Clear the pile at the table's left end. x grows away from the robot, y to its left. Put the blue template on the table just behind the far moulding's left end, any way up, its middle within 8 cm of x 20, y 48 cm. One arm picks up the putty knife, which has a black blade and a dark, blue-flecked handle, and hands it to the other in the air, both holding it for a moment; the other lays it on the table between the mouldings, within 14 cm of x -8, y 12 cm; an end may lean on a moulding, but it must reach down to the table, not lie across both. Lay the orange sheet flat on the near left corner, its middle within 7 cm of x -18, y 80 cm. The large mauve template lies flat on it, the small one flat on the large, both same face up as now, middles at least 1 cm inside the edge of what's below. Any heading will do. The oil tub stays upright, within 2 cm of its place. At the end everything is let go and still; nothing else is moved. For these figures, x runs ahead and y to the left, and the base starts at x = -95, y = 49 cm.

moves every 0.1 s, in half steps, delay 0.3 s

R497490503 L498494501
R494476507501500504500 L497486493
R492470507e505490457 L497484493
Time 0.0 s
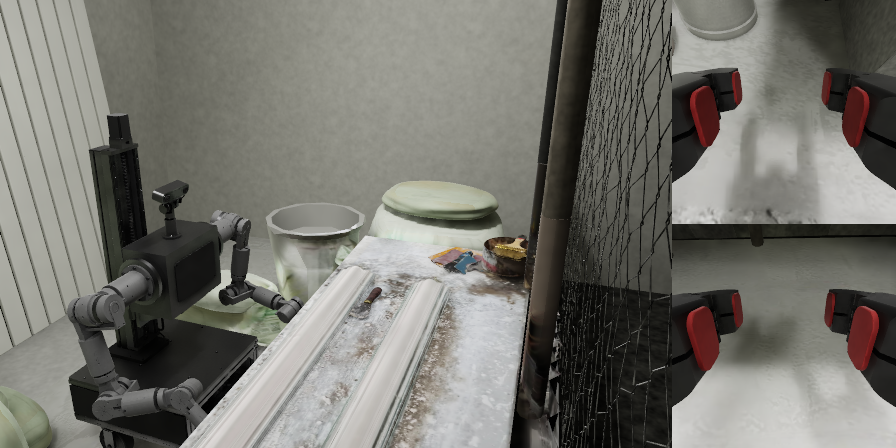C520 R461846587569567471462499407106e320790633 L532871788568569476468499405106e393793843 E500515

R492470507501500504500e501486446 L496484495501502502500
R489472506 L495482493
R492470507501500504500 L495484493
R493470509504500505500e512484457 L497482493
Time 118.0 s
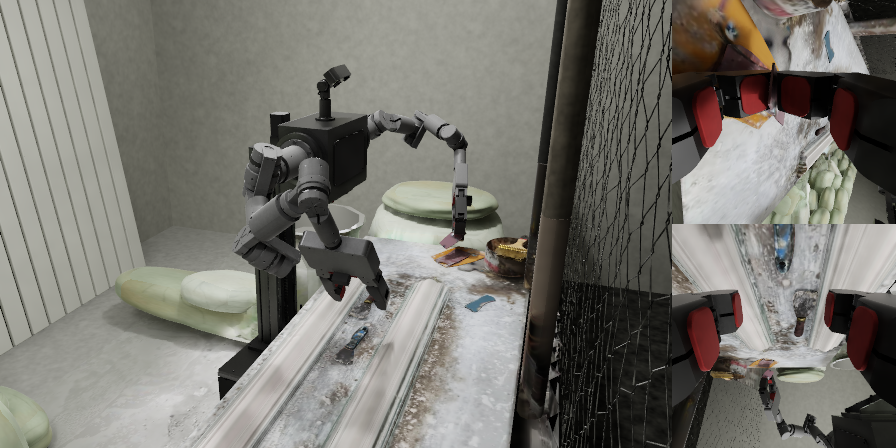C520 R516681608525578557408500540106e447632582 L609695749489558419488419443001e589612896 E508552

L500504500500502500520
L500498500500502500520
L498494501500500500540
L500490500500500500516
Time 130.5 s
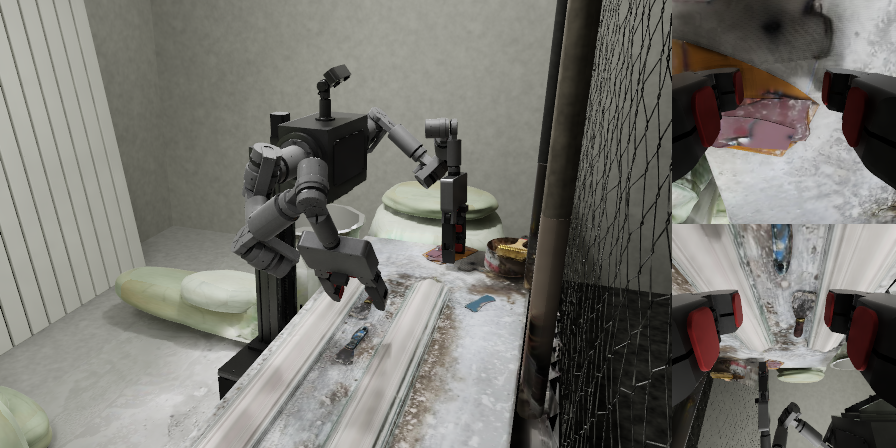C520 R515681608524579557408500540106e447632582 L603705739504599488451492413106e599636805 E508552

L509496489498516501500
L507498489498514501500
L508498491498514501500
L508498491498512501500
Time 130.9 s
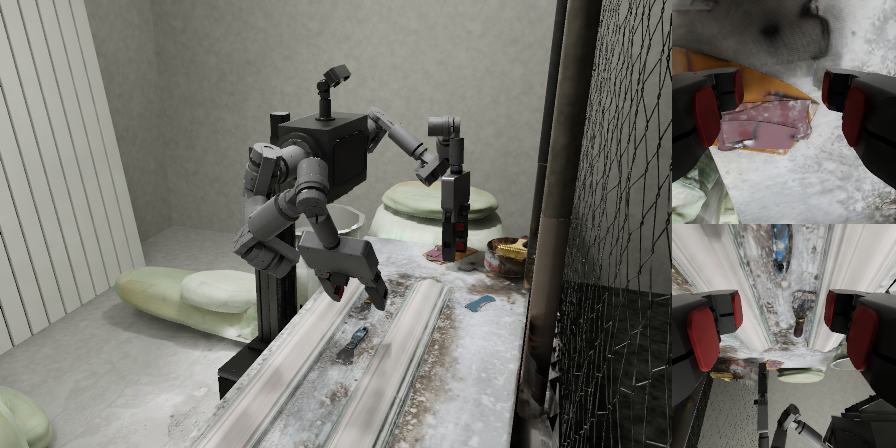C520 R515681608524579557408500540106e447632582 L605703738503599488444491417106e600634805 E508552

L508498493500510500500
L506498494500510500500
L506498494498510501500
L506498494498510501500
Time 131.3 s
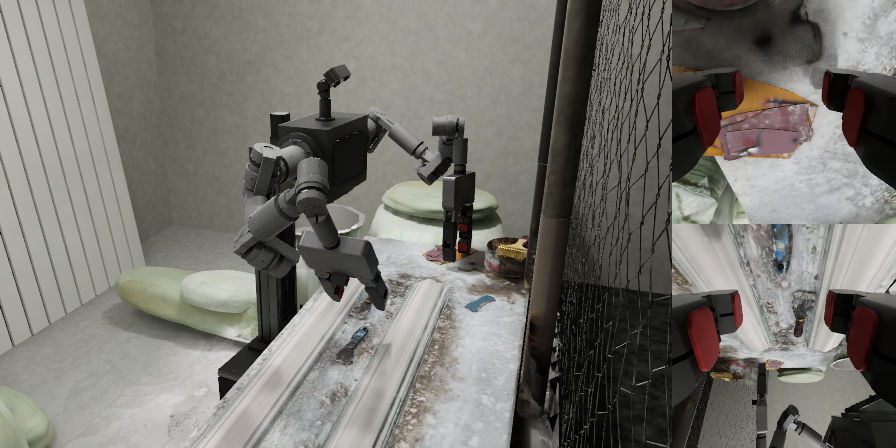C520 R515681608524579557408500540106e447632582 L606703736501599487437491423106e601633806 E508552

L505498496500506500500
L503498495501506502500
L505498494501508502500
L504498492498510501500
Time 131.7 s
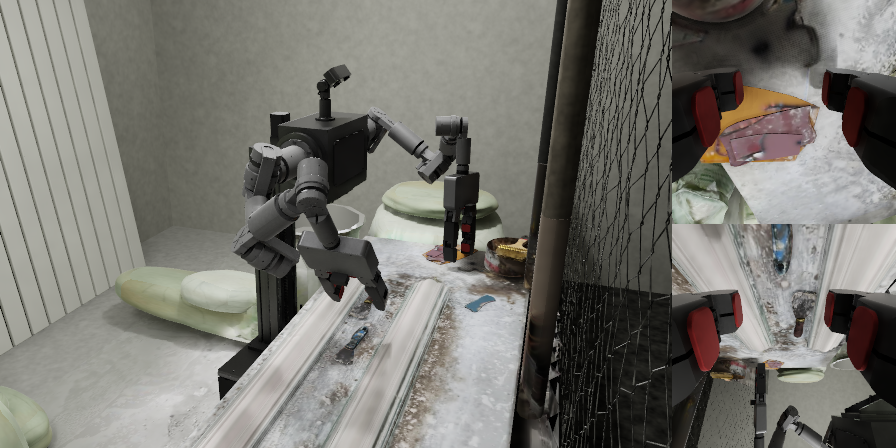C520 R515681608524578557408500540106e447632582 L608703735500599487433490426106e601631806 E508552

L504498492498510501500
L505498494498510501500
L506498494500508500500
L505500494500508500500e495500491
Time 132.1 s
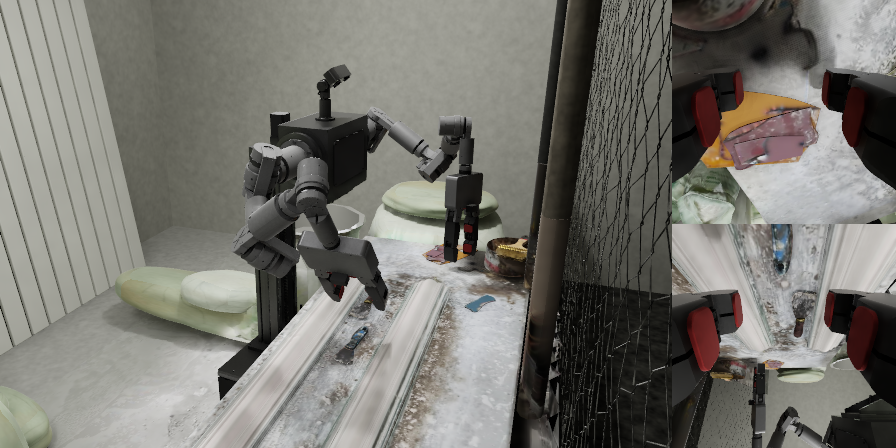C520 R515681608524579557408500540106e447632582 L608703734498599486428489431106e602630805 E508552

L505500496500506500500e496504493
hold
hold
hold
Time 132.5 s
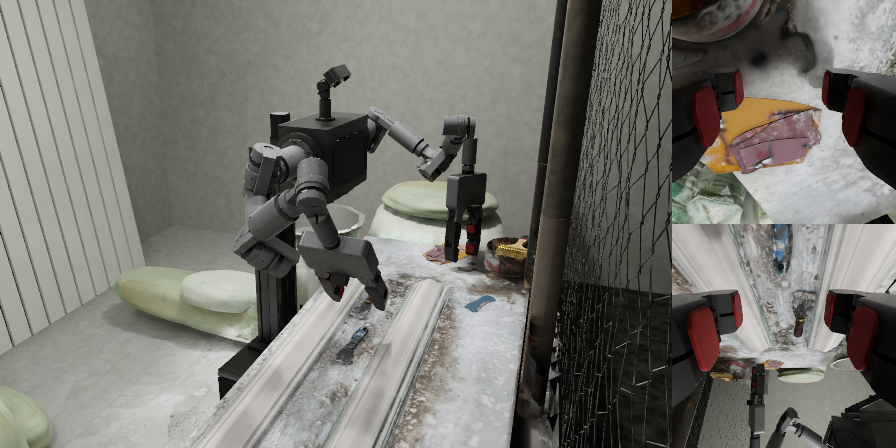C520 R515681608524579557408500540106e447632582 L610702733497599486425489435106e601629805 E508552

hold
L499500498
L499502498
L499504498500502500500
L499506498
L499506498
L499504498
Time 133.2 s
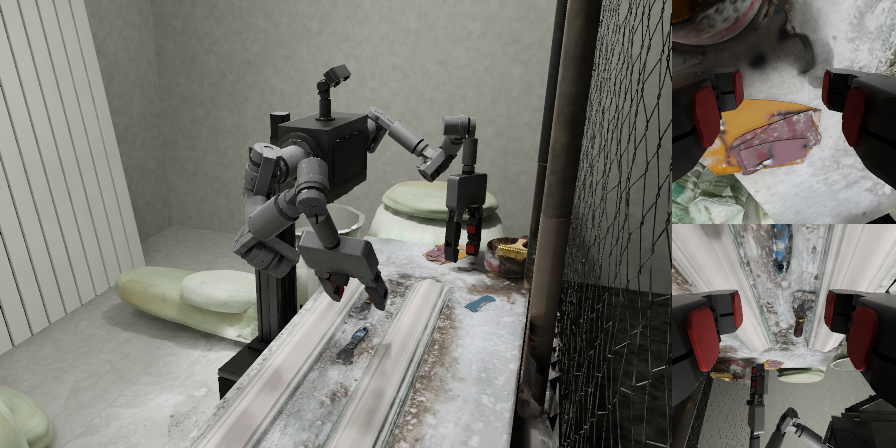C520 R515681608524579557408500540106e447632582 L610703733497599486424489435106e601629804 E508552

L501504496500502500500
L499506496
L499504498
hold
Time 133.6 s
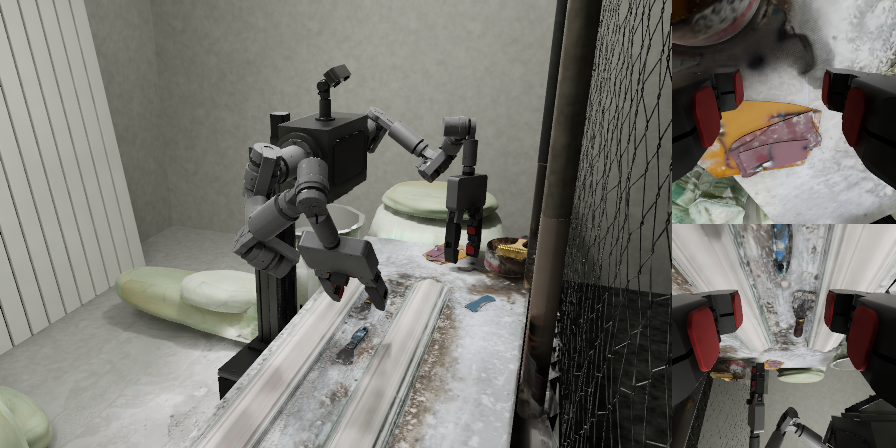C520 R515681608524579557408500540106e447632582 L610704732497599486424489436106e601630804 E508552

L499502498
L500504500
hold
L500502500
L499502498
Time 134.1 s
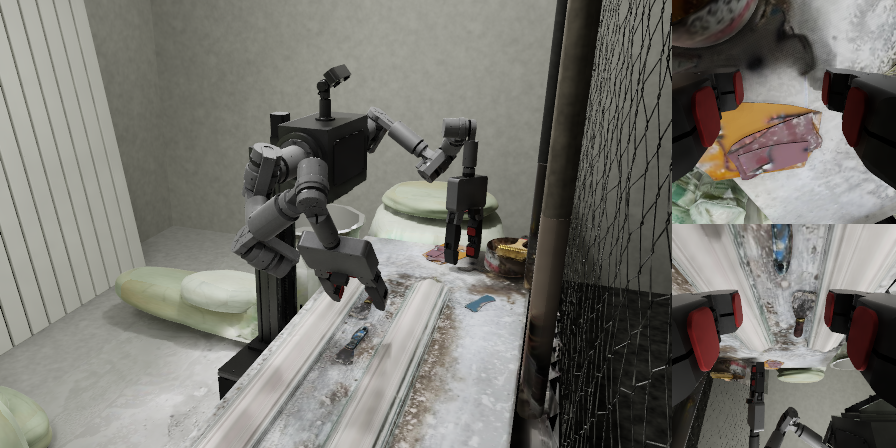C520 R515681608524579557408500540106e447632582 L610705732497599486424489436106e601630804 E508552

L499504498
hold
L500502500
hold
hold
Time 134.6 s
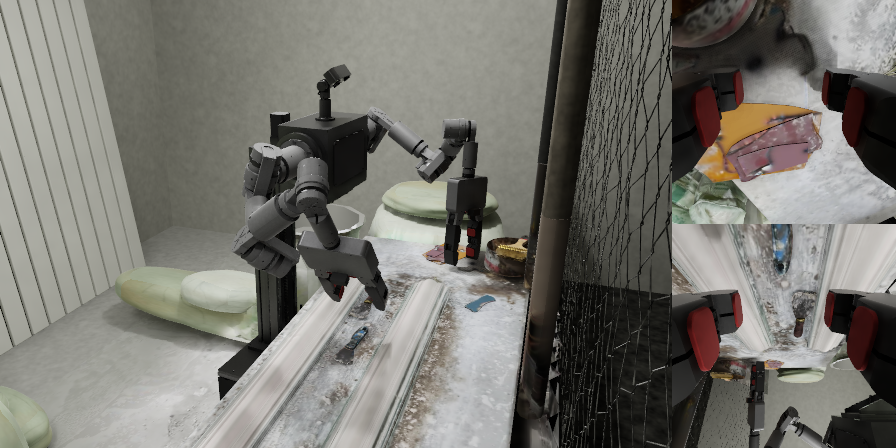C520 R515681608524579557408500540106e447632582 L609705732497599486424489436106e601631805 E508552

L500498500
L499496503
hold
L492502507
L483504514
L489504512
L491502511500490500500
L488500514500480500500
L486502517500478500500
L488502514500480500500
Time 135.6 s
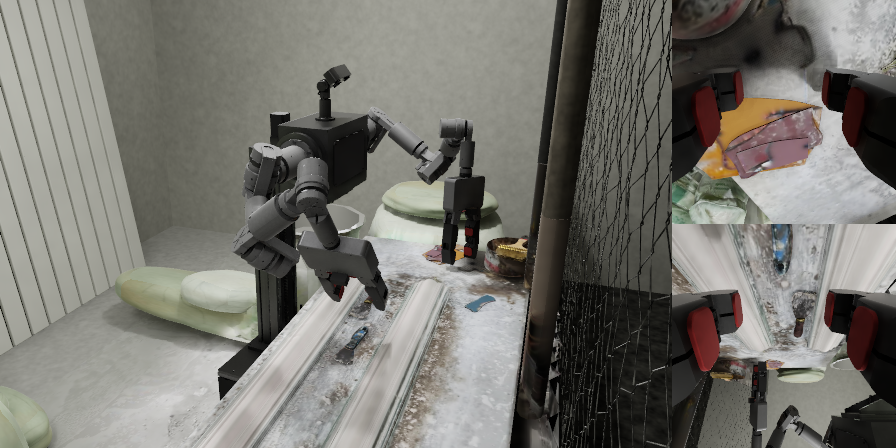C520 R515681608525579557408500540106e447632582 L607705734498599485425489435106e601633806 E508552

L490502514500482500500
L490502514500484500500
L491502511501486502500
L492502509501486502500
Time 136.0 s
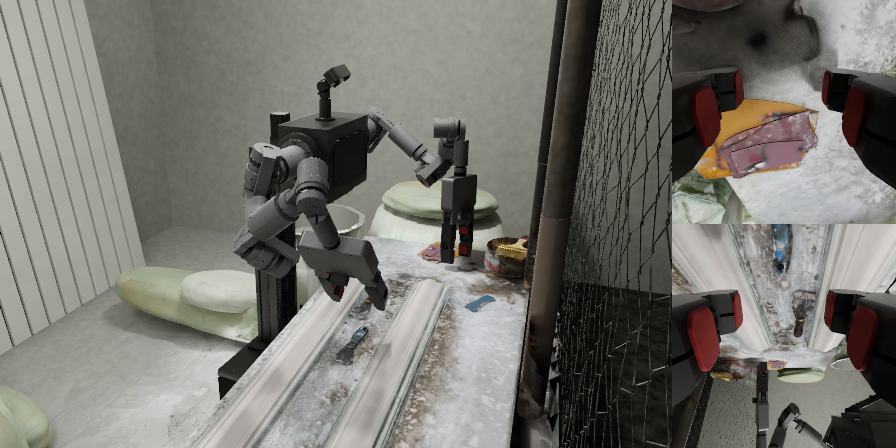C520 R515681608525579557408500540106e447632582 L605705737500599485435488425106e600637807 E508552

L492500509500486500500
L490500509500488500500
L492502509500490500500e504496507
L494502508500490500500e507494508
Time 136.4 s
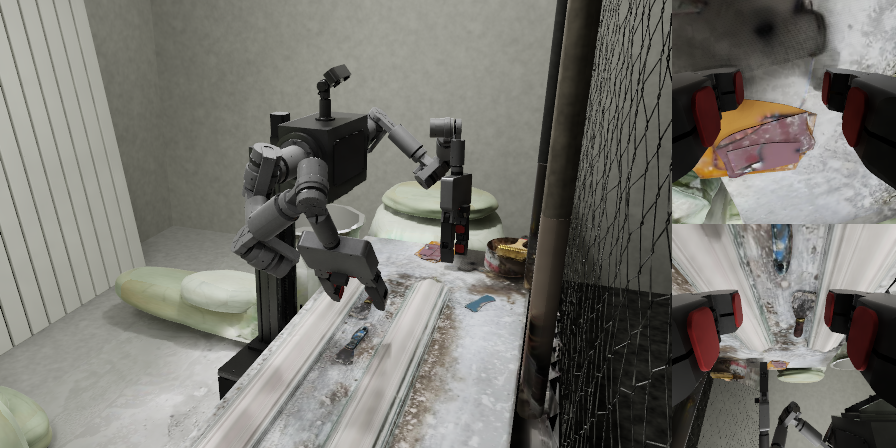C520 R515681608525579557408500540106e447632582 L603705739502599484443488419106e600638808 E508552

L494500506500490500500
L495500504501492502500
L495500506501492502500
L495502506502492499500
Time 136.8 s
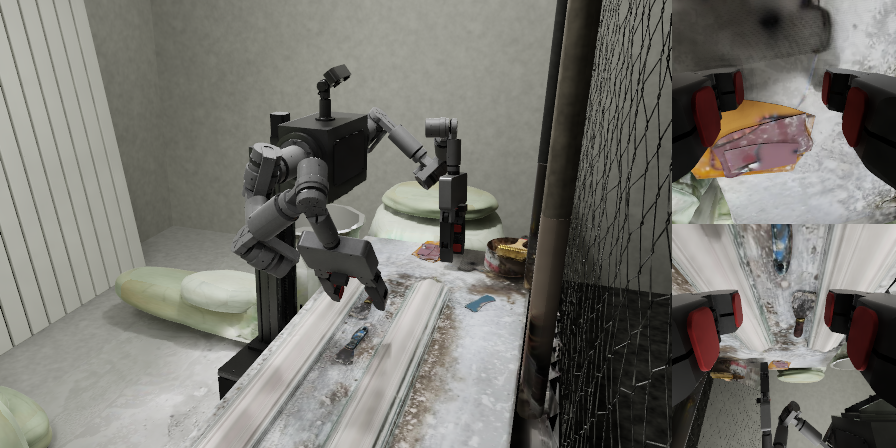C520 R515681608525579557408500540106e447632582 L602705740503599484449488415106e600639809 E508552

L494502506502492499500
L494500506500490500500
L494500506500490500500
L494502506500490500500e505496509
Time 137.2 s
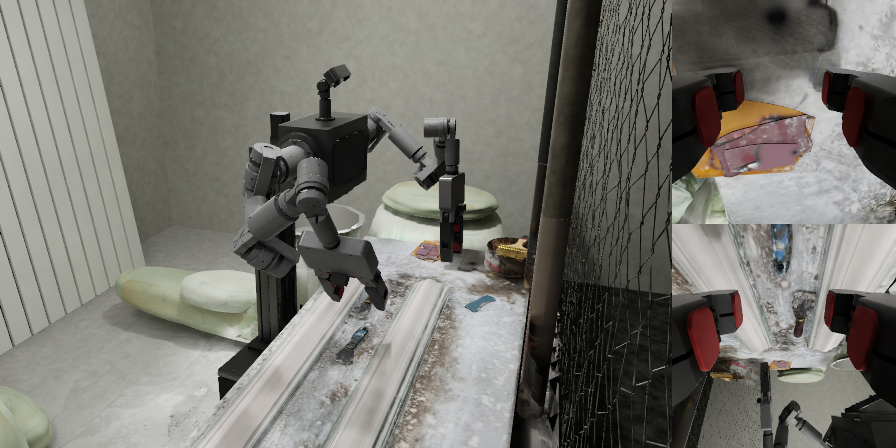C520 R515681608525579557408500540106e447632582 L602705741504599485453489412106e600639809 E508552

L494502506501490502500e507496510
L494500506501492502500
L497500503
hold
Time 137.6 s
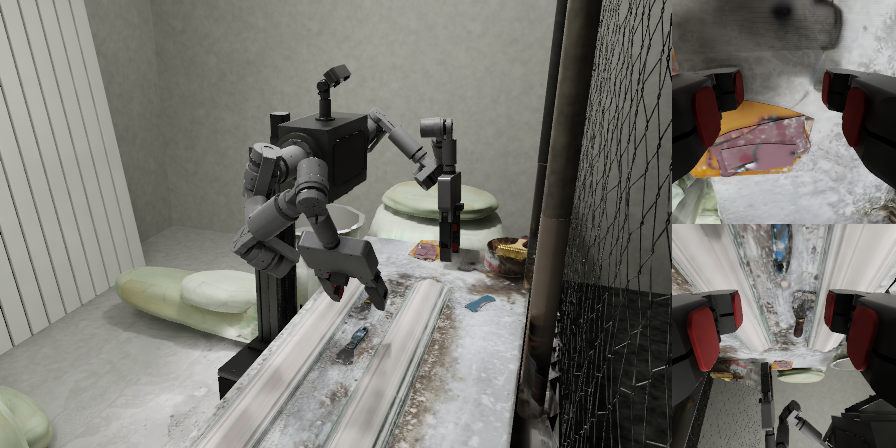C520 R515681608525579557408500540106e447632582 L600705742505599485459488409106e600640809 E508552

hold
hold
L505494496
L512486492
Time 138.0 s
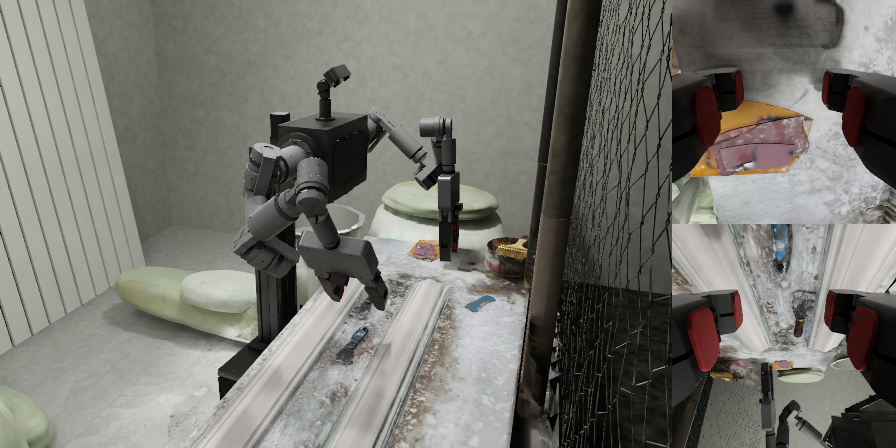C520 R515681608525579557408500540106e447632582 L600705742504599486460489409106e600639809 E508552

L508490500500504500500
L505496509500508500500
L502500512500508500500
L502500512500506500500
L501500510500506500500
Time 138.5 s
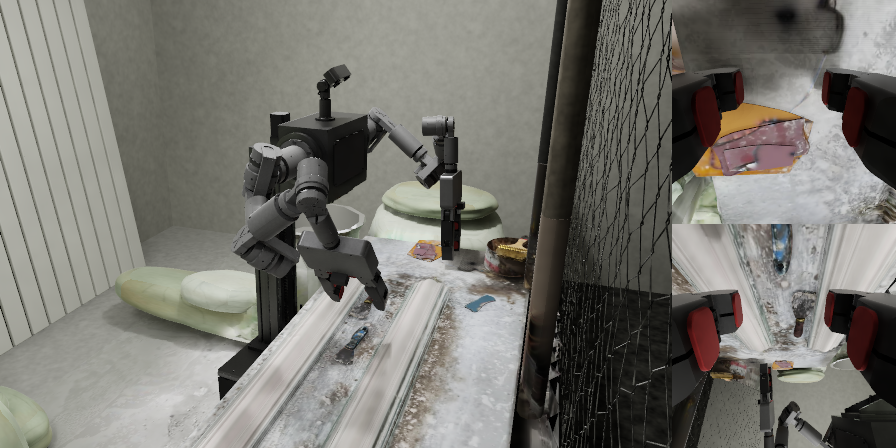C520 R515681608525579557408500540106e447632582 L602704743504599486458489410106e601638809 E508552

L503502510500506500500
L500502508500506500500
L500500508500506500500
L500500508500506500500e509490514
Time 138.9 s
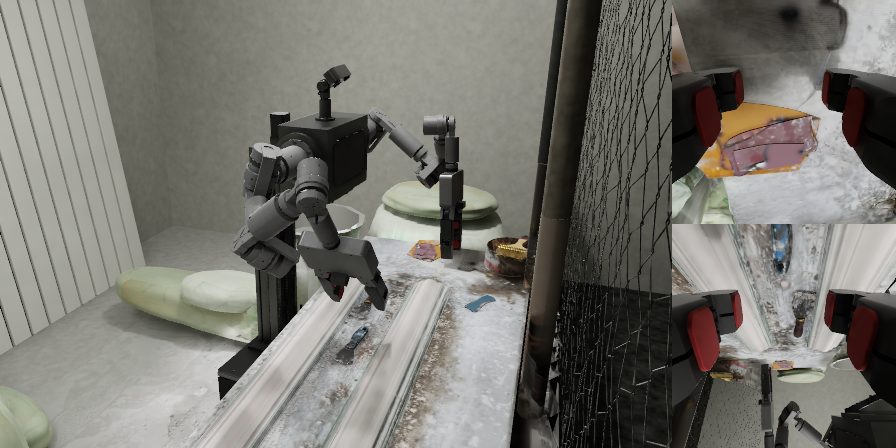C520 R515681608525579557408500540106e447632582 L602704745504599486454489412106e602638812 E508552

L502500508500506500500e509490514
L502500506
L500500506500504500500
L499502504
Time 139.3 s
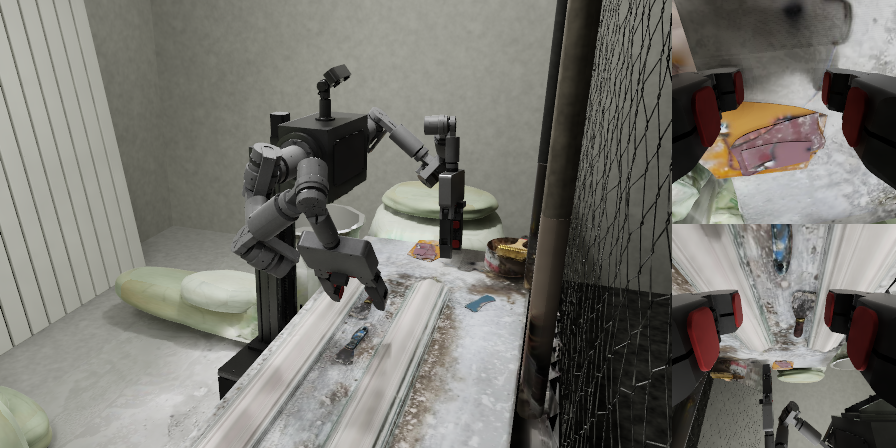C520 R515681608525579557408500540106e447632582 L602704747503599486450489414106e603638814 E508552

L501506502
L500506500
L499506498
L499506498
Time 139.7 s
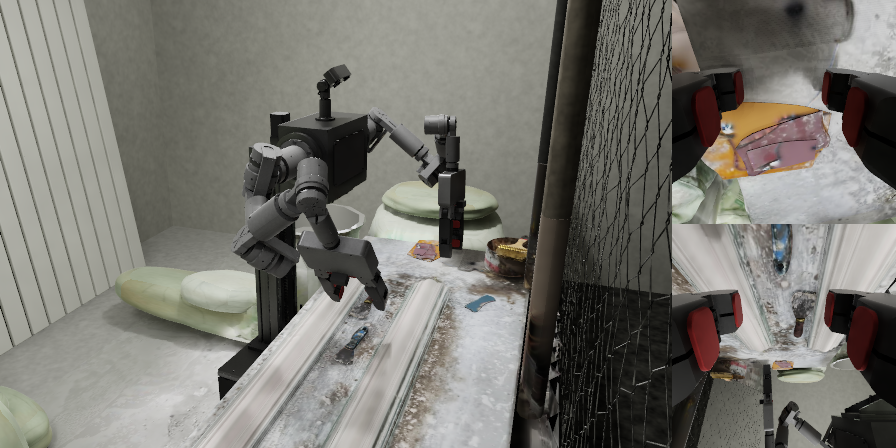C520 R515681608525579557408500540106e447632582 L603704748503599486448489415106e603638815 E508552

L500504500
hold
hold
hold
